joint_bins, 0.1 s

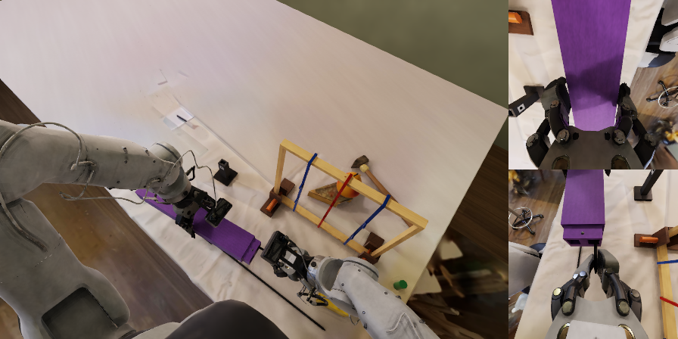R joints 28 -69 -38 -100 -3 -27 1, 339 109 109, -16 81 -57, 98 19 0, 6. L joints -84 -60 110 -126 23 -34 12, 282 307 110, 5 -34 -94, -99 -17 1, 82. Camera 177 17 868, 38 33 -86, 66 -75 0

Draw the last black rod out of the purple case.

130 136 125 126 123 123 126 0 126 131 134 131 136 126 132 89
